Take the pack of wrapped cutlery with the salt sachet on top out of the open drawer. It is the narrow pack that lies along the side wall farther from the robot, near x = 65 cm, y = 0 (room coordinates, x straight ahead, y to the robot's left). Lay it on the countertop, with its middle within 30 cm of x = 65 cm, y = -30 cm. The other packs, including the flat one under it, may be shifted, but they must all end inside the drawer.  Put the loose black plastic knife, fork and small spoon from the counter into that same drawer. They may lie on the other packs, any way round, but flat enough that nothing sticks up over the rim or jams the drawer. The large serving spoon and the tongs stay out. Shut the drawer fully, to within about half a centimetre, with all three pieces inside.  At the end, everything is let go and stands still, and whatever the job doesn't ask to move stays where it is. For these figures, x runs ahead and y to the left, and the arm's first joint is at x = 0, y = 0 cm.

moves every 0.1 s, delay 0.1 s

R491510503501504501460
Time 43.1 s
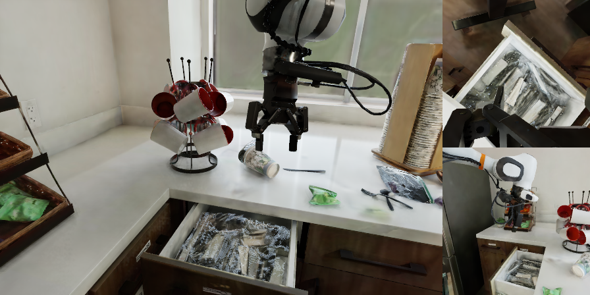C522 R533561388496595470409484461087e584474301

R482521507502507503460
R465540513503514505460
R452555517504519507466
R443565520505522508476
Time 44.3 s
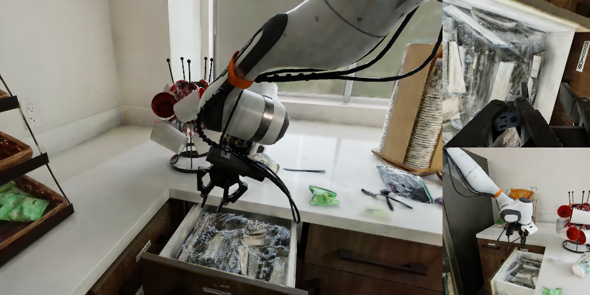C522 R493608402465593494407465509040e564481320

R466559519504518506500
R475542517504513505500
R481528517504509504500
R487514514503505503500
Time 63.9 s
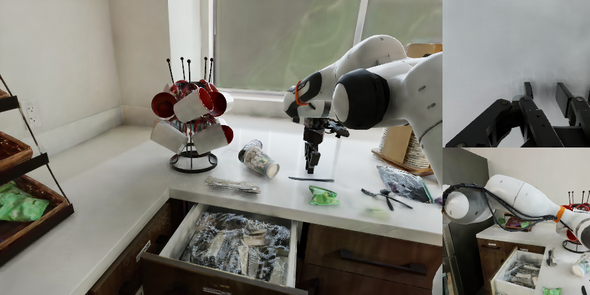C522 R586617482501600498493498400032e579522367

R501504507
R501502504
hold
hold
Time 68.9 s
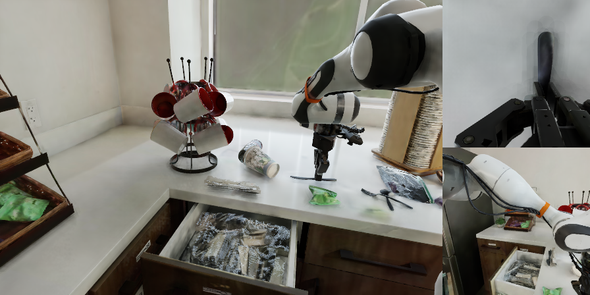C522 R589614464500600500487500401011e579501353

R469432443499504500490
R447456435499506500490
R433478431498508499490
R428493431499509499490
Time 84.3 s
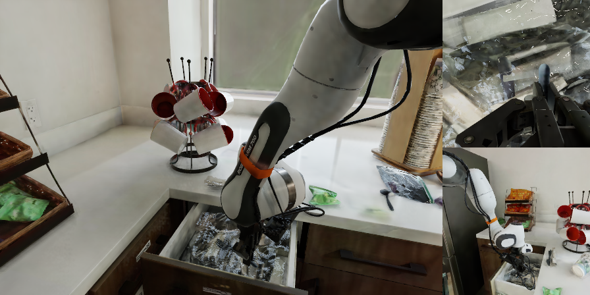C522 R521644395500600500443500418011e558489333

hold
hold
R501498499
R502498498
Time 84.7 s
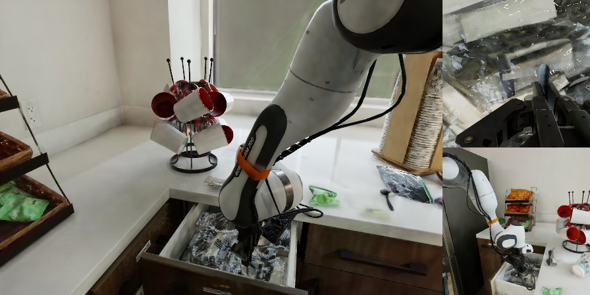C522 R521645395500600500443500418011e558490334

R502498498
R503498498
R503498499
R503498499
R502498499
R502498499
R501498499
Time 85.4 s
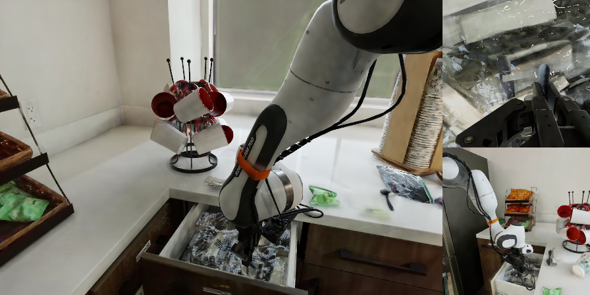C522 R521646395500600500442500418011e558490334

R500497499
R500498499
R500498499
hold
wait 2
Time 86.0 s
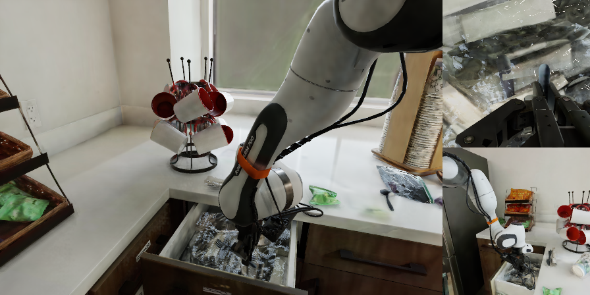C522 R521645395500600500443500418011e558490334

hold
R501500499500500500522
R501500500500500500522
R501500500501500500522
R500500500501500500512
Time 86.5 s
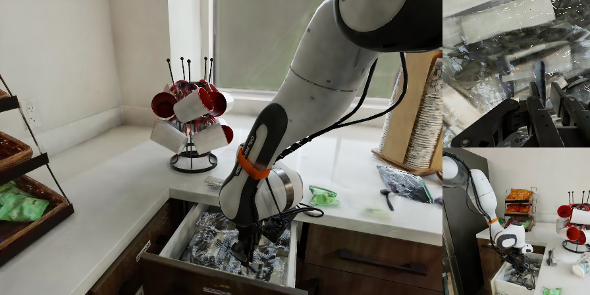C522 R521645395500600500442500418025e558490333

R500486500
R499472501
R500446501500505500500
R501425499500511500500
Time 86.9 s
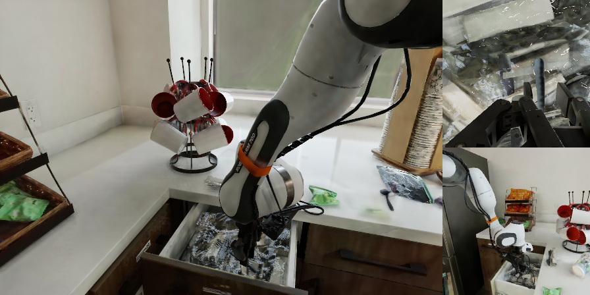C522 R521640395500600500442500419033e561487329

R502409498500517500500
R502401497501520500500
R517407501501524500500
R531415507501526499500
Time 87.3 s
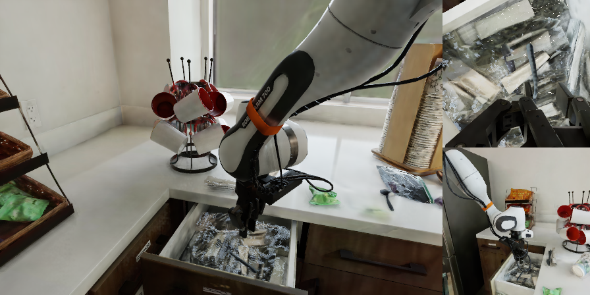C522 R520617396499600499430499429033e569479317

R555444518500527499500
R573468528500526499500
R585489535500525499500
R590501538500524498500
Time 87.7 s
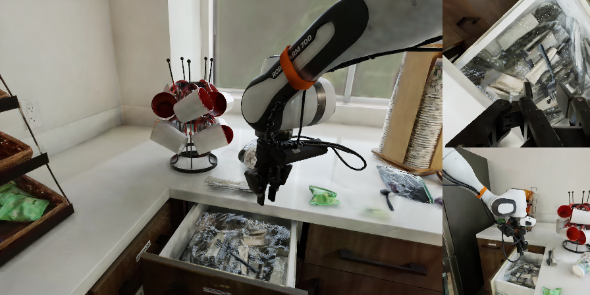C522 R538597402498600500412498452033e580475305

R589505537500523498500
R587504538500523497500
R586504540500523497500
R586503544499523497500
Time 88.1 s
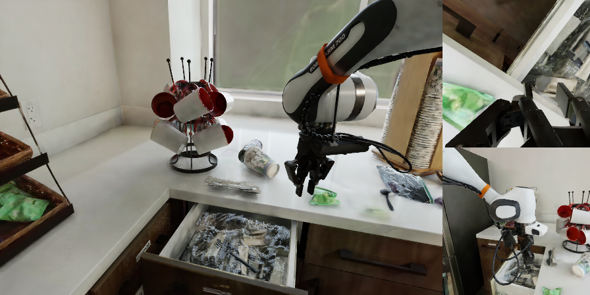C522 R562597409497600501404498472033e584475306

R586504547499523497500
R586504548499523498500
R585505548498523498500
R586506548498523498500
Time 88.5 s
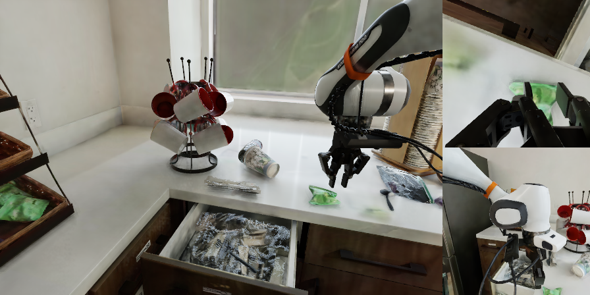C522 R588596419498600502400498495033e585476312

R585506549498522498500
R584507549498522499500
R575508545498519499500
R566508541498516499500
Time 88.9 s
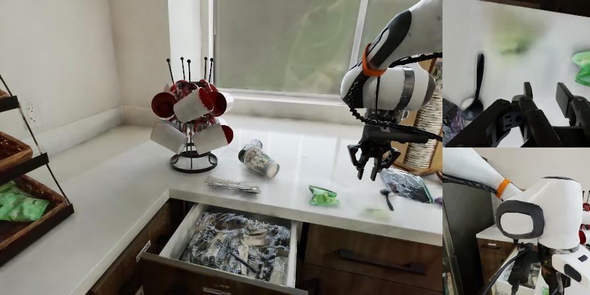C522 R613596429499600502402498519033e586479322

R548509534498511499500
R535508528498507499500
R520508521498504499500
R512507516
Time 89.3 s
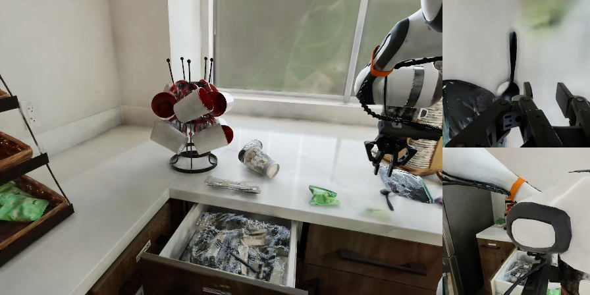C522 R626596436499600502405499531033e587484331

R507507512
R506506510
R506506509
R506505508
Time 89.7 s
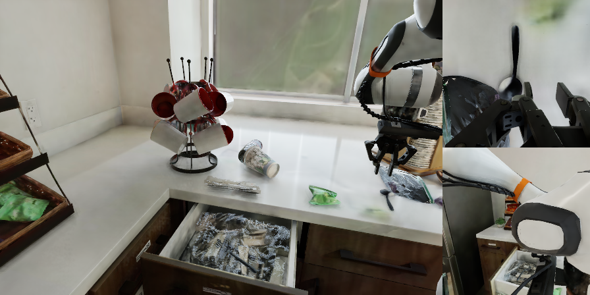C522 R627597438500600501405499531033e587485334

R504505506
R502503504
R499501502
hold
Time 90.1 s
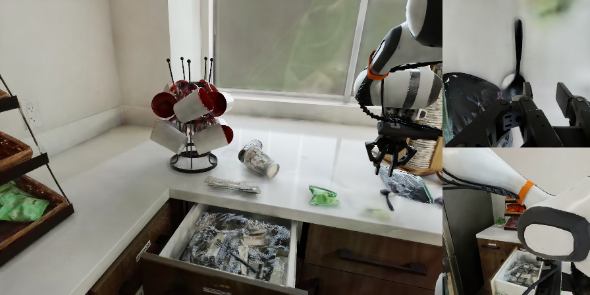C522 R629598440500600500405500532033e587487337

R498498499
R499498498
R499498498
R499498498
R499498498
R499498498
R499498498
R499499498
R499499498
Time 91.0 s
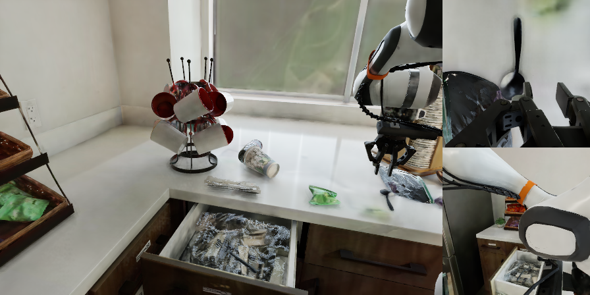C522 R629598440500600500405500532033e587487337

R499500498
R499501498
R499501498
R500501498
hold
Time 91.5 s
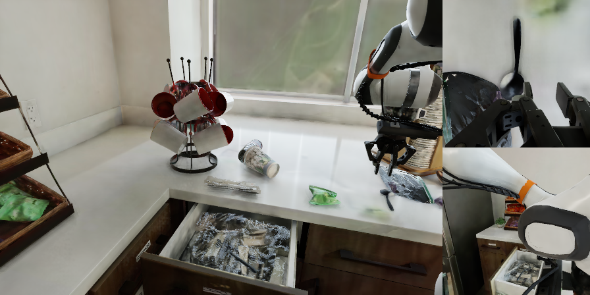C522 R629598440500600500405500532033e587487337

hold
hold
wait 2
R505510495
R510519489
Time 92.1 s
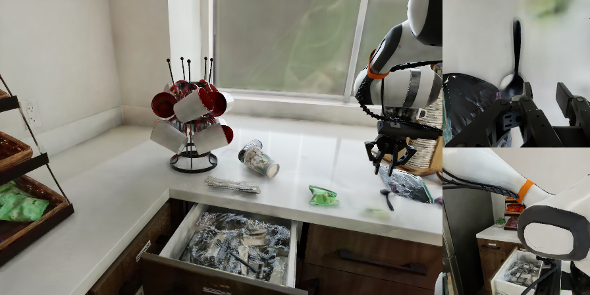C522 R629598439500600500405500532033e587487336

R515530484
R519538482501498499500
R515540488
R510540495
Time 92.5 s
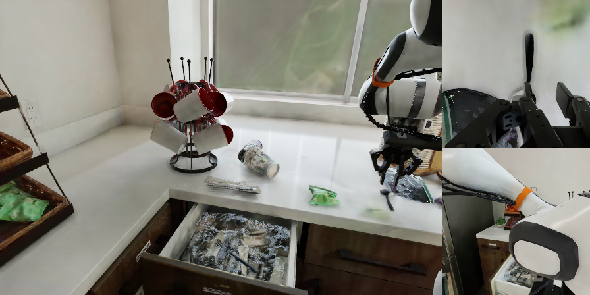C522 R632605433499600499405500532033e588487337

R506534503
R504528507
R504521508
R505516508
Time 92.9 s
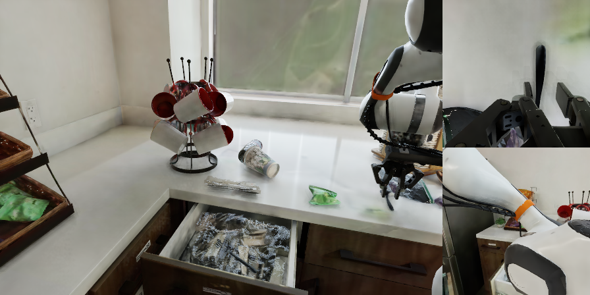C522 R633614431499600498405500531033e588488339

R505513508
R505511507
R505509507
R505508507
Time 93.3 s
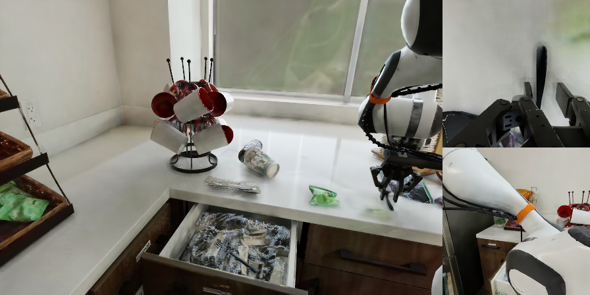C522 R633616431499600498405500531033e588489340

R505507507
R505507507
R505506506
R504505504
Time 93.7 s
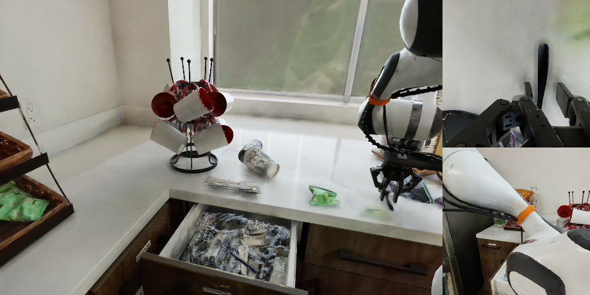C522 R633617432500600500405500531033e588490341

R502502504
R500500500
hold
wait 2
R500500499500500500468
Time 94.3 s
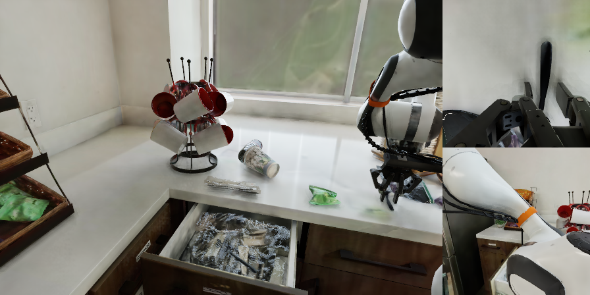C522 R634618433500600500405500531033e588490342

R500500499500500500468
R500500499500500500470
R500500498499500500480
R500500498499500500490
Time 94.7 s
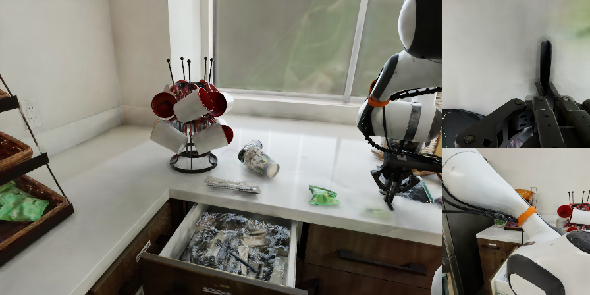C522 R634618433500600500405500531009e588490341

R500500498499500500491
R496488493499500500491
R492477487
R479458473499492500491
R466441460499485500491
R445437451499479501491
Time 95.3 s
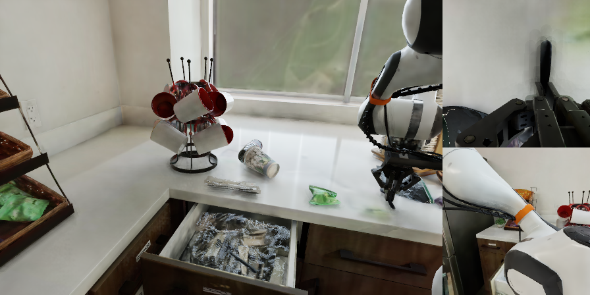C522 R633614431502600500404501527009e588488337

R429440445500475502491
R416459446500473503491
R409476450499473503491
R406489454499473502491
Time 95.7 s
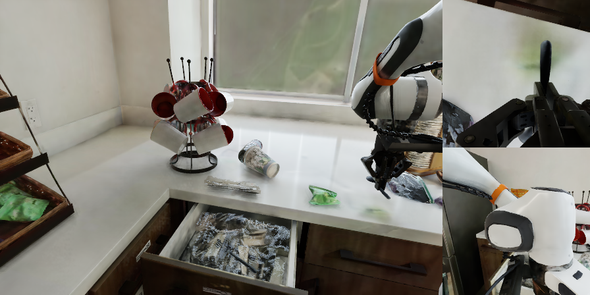C522 R614600421501600501400501503009e587478319

R408495459499473500491
R411497463499473500491
R413497466500474500491
R415496468501474500491
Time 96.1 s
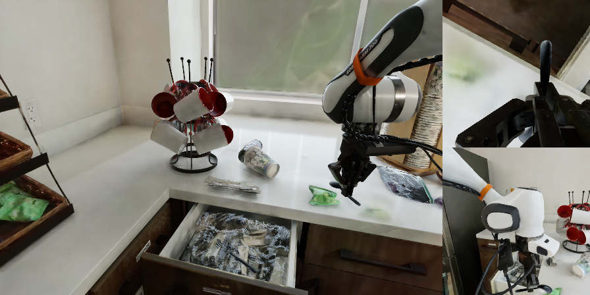C522 R585599410500600499403499476009e587475307

R416496470502474500491
R416496471502474500491
R416497472502474500491
R416497473502474500491
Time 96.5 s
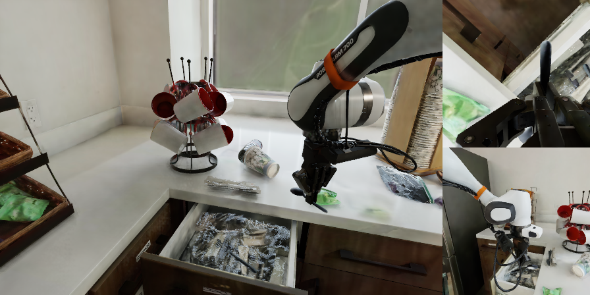C522 R558600401500600498413499451009e585474303

R416498474502474500491
R416501474501473500491
R415505476501473501491
R430529483500479501491
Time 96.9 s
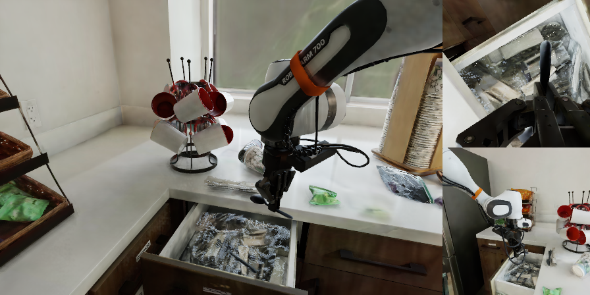C522 R532600392501600500430500429009e581474302

R444552490500485501491
R467574498499492500491
R483587503499496500491
R493586504
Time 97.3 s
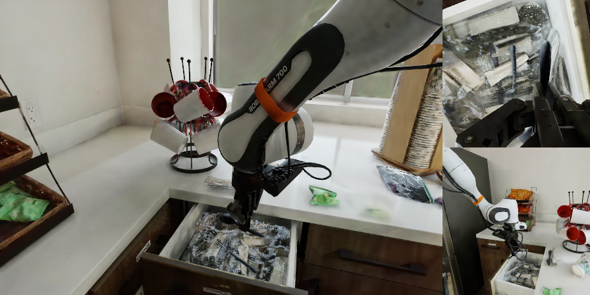C522 R517613387500600501442500419009e572477310

R496579504
R496564504
R495551505
R493534506
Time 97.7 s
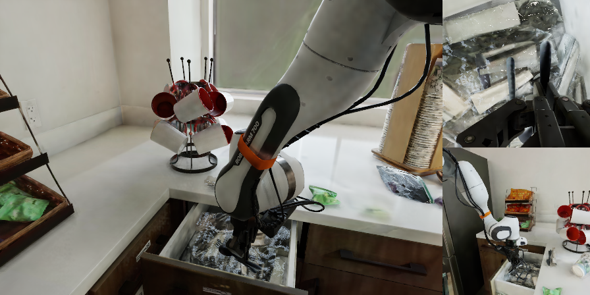C522 R517637386500600499443500418009e560484324

R492522507
R493510508
R493503507
R494499507
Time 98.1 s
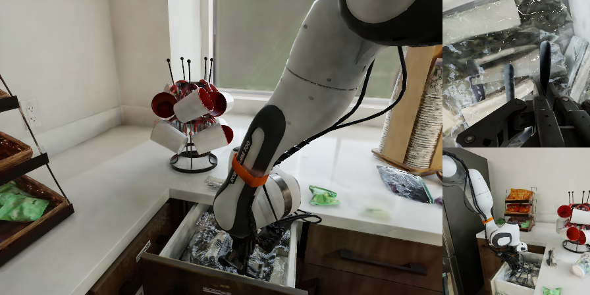C522 R517645387500600499443500418009e556488330

R495498506
R495498505
R496498505
R496499504
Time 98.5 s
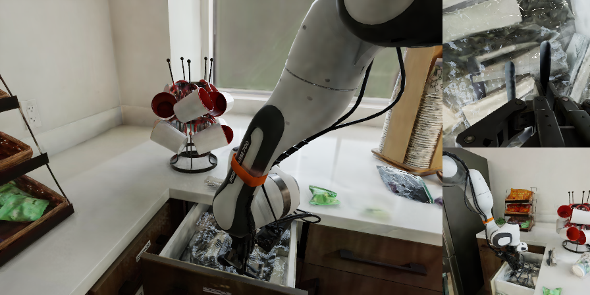C522 R516644387500600500443500418009e556488330

R497500502
hold
hold
hold
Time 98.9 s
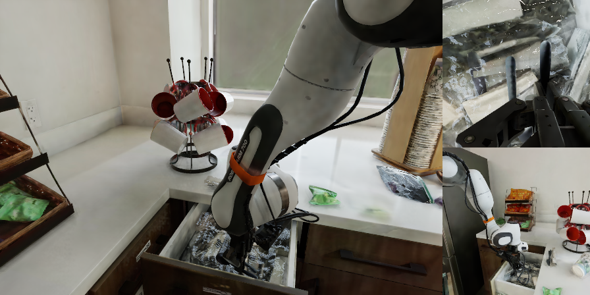C522 R515644388499600500443500418009e556489330

hold
hold
hold
R500499500500500500523
R500499500500500500523
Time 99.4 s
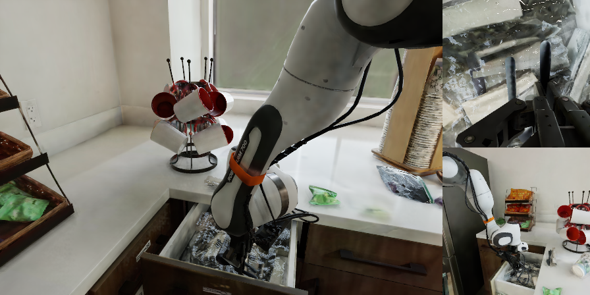C522 R515644388500600500443500418009e555489330

R500499500500500500523
R501499500500500499513
R500485500
R500472499
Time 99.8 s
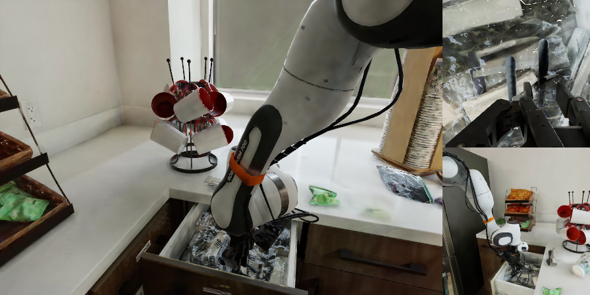C522 R515644388499600500443500418032e556488330

R499454498504510501500
R500439495508521502500
R499434486512532503500
R500440478513534503500
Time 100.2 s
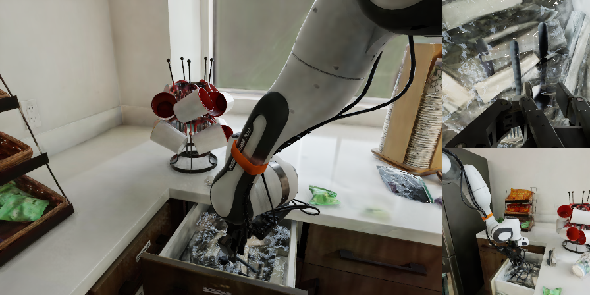C522 R513635392497600506434503425032e559485325

R501454474510529503500
R499469470510528504500
R499481472509524504500
R494485466512529505500
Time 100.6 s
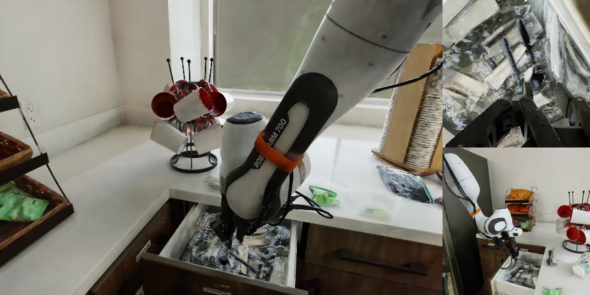C522 R511622387498598518416508446032e567478313

R487490456514535507500
R480492447517541508500
R476494440520546509500
R473495435522551509500e498496476
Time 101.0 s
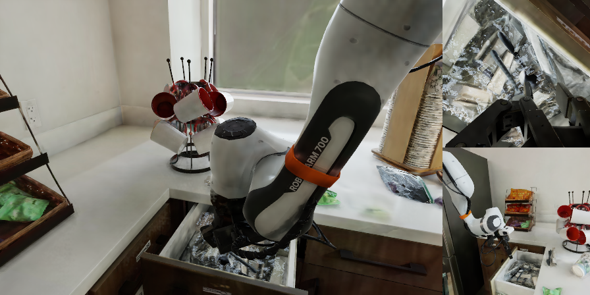C522 R507620379500596528405509470032e569477309

R476504438523552508500e485500482
R478512444525552508500e472505489
R484527459522542507500e461511501
R488541475518531505500e451517513
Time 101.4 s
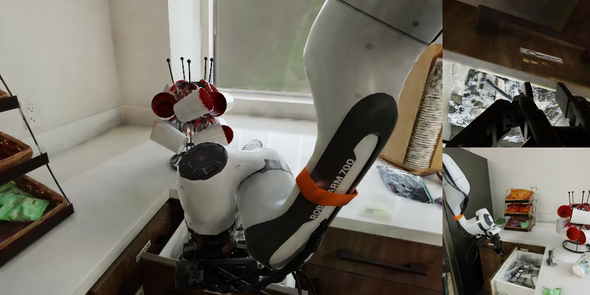C522 R501621365508592538400507505032e566477306

R492543490513521504500e451519519
R496541501508512502500
R498526508505507500500
R498512510504504500500
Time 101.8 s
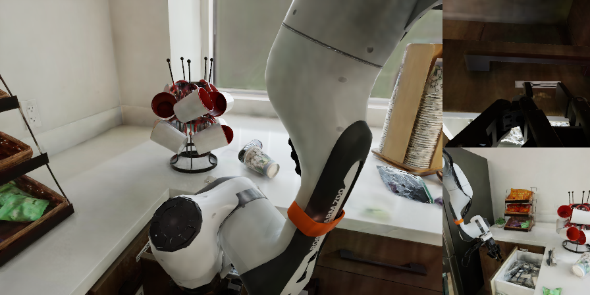C522 R499632358513588545403501525032e556480309

R499503509504503500500
R500499508504502500500
R502498507504501500500
R503498506504501500500
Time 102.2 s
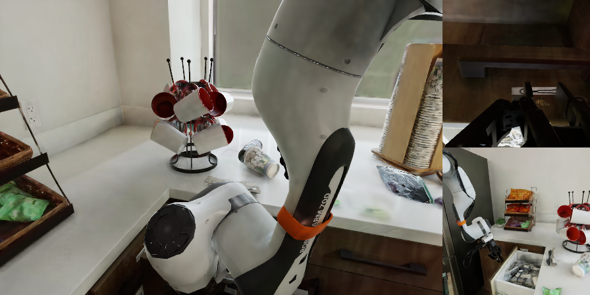C522 R498634359514588545404501526032e553482311

R503499504503501500500
R502499502
hold
hold
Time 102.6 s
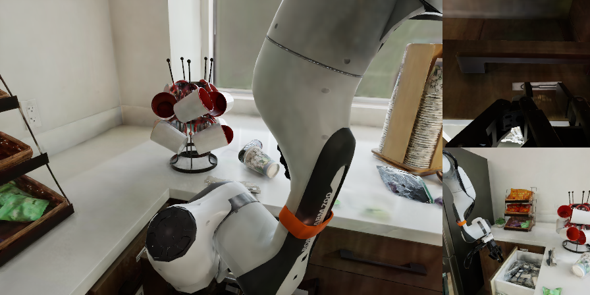C522 R499634361514587548404501528032e553482311

hold
hold
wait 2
R503501509
R506501518
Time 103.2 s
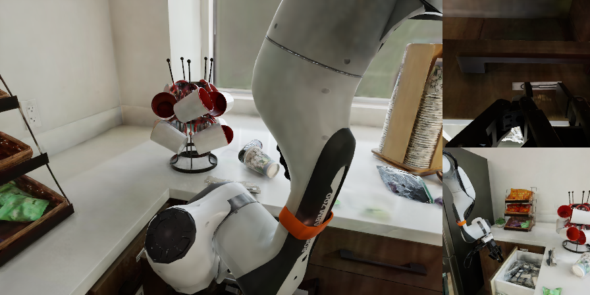C522 R499634361514587548404500528032e553482311

R508501528
R509501535
R511503546
R514503558
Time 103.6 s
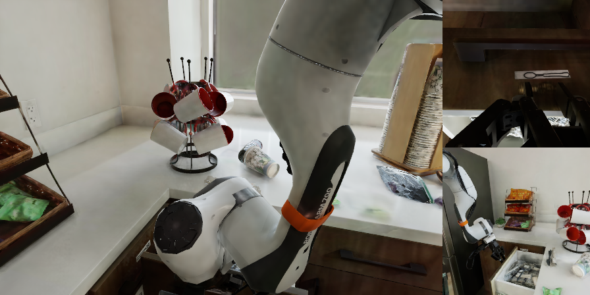C522 R501634367515586549404500528032e553482313

R518503571
R520502579
R521502582
R521503581
